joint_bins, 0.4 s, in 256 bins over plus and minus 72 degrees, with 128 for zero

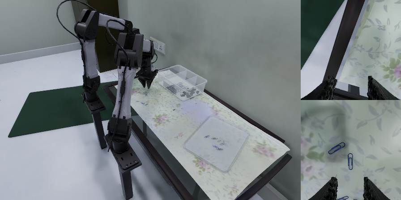R joints 45 123 100 -63 0 14, 302 104 64, 5 4 -100, 52 -86 -1, 28. L joints 20 96 76 -70 -1 0, 278 304 119, -1 2 -100, 32 -95 -2, 36. Camera -153 -679 631, 42 69 -59, 85 -52 0

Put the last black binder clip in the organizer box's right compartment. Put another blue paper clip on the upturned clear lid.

128 128 129 127 128 128 79 128 128 128 128 128 128 96
